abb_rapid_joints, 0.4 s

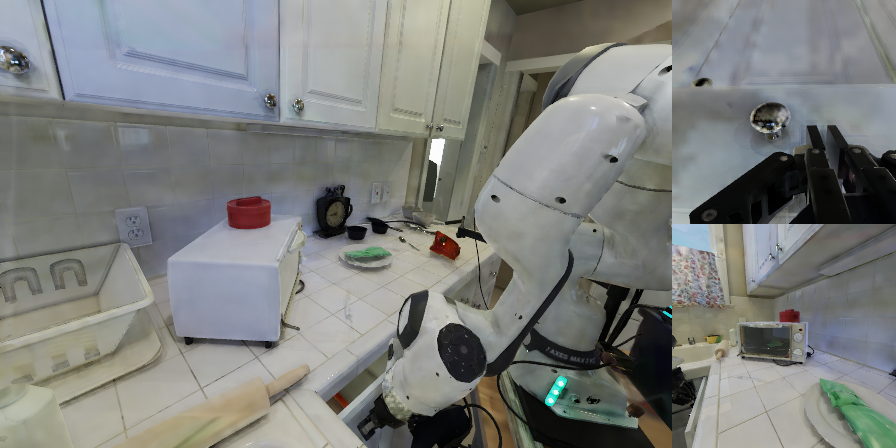R joints 78 31 -41 -148 -54 172 126, 360 207 -116, 32 -28 -91, 51 85 -9, 10. Camera 326 628 448, 30 -90 -30, -94 -33 6
MoveAbsJ [78.2,30.6,-40.7,-148.0,-53.7,172.3,126.2], vmax, fine, tool0;
g_MoveTo 10.4;

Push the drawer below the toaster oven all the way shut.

MoveAbsJ [73.4,34.4,-41.4,-144.1,-55.3,175.0,122.0], vmax, fine, tool0;
g_MoveTo 10.5;
